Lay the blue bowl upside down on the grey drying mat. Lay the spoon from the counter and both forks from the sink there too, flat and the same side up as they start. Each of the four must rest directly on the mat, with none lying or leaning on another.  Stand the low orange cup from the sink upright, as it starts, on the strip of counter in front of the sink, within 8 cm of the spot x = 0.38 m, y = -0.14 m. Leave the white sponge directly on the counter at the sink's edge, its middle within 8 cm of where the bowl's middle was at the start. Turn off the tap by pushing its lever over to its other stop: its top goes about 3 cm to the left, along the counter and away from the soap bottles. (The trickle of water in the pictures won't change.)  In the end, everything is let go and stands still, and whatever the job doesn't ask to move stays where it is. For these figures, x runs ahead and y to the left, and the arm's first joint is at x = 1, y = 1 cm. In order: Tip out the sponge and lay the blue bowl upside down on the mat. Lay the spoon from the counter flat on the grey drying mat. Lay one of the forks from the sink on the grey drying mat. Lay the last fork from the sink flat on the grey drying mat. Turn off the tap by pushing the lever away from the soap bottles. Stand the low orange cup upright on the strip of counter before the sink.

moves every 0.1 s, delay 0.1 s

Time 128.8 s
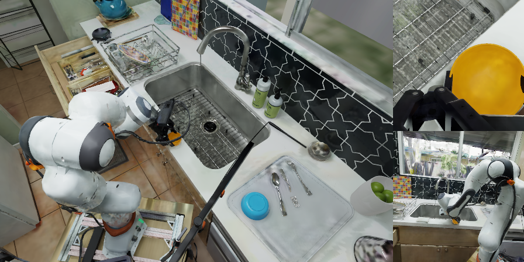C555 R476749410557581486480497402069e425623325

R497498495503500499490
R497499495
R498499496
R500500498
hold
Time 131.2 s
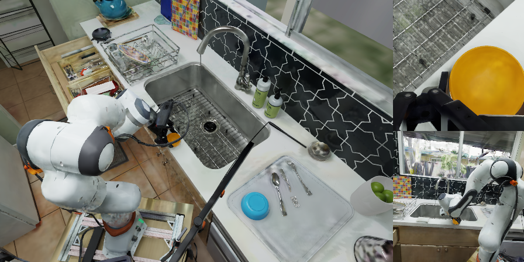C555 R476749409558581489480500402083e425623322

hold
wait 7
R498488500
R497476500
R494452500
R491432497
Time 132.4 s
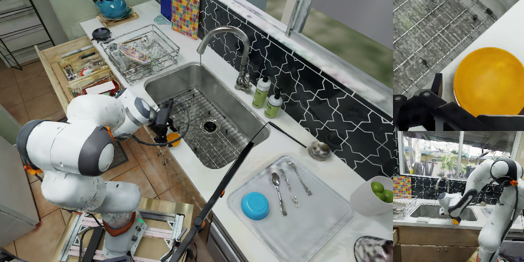C555 R476746410558581489480501402089e425624319

R487417495
R485411493
R487436490
R490462489
R493486488497500502500
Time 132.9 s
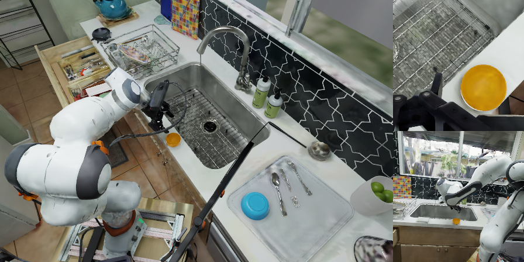C555 R474721412559580491480503402089e425625307

R494497488496500502500
R494500489496500502500
R494500490496500502500
R495499492
R497498495
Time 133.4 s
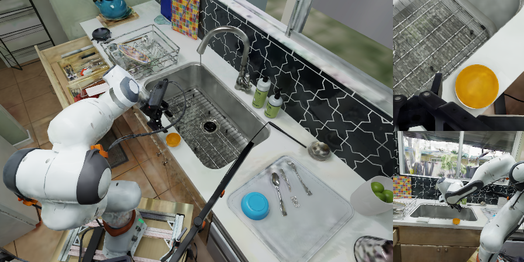C555 R473720410558581489481500402089e426625305

R498497497
R499497498
R500498499
hold
hold
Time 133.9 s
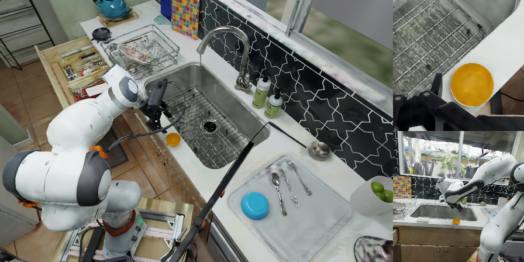C555 R472719409558581488481500402089e426625304

hold
hold
hold
hold
hold
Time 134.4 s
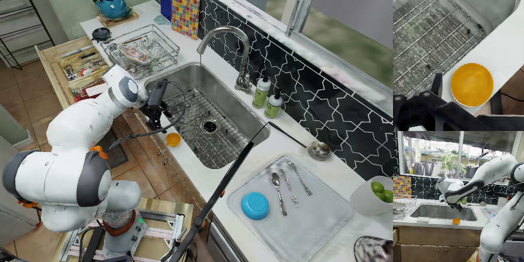C555 R472719409558581488481500402089e426625304

hold
hold
hold
hold
hold
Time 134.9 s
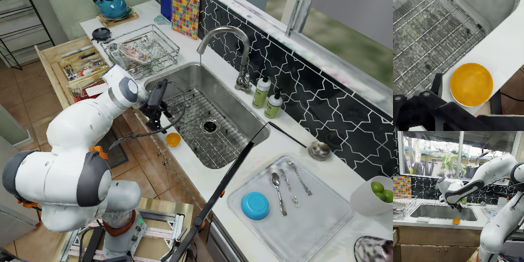C555 R472719409558581488481499402089e426625304

hold
hold
hold
hold
hold
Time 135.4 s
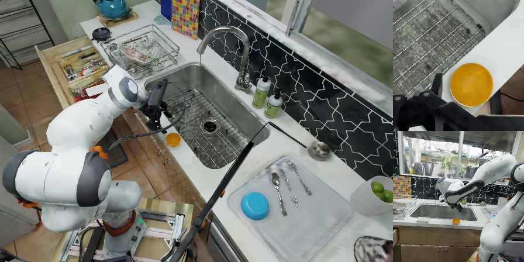C555 R472719409558581488481499402089e426625304

done
